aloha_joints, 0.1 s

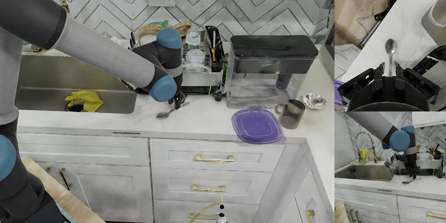R joints -203 -65 108 -138 -89 -193, 595 -98 49, 8 -2 -100, 16 99 0, 31. Camera -26 -618 796, 53 48 -70, 67 -75 0
[-3.536, -1.126, 1.888, -2.414, -1.553, -3.370, 0.37]

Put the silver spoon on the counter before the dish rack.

[-3.532, -1.119, 1.885, -2.422, -1.548, -3.371, 0.37]
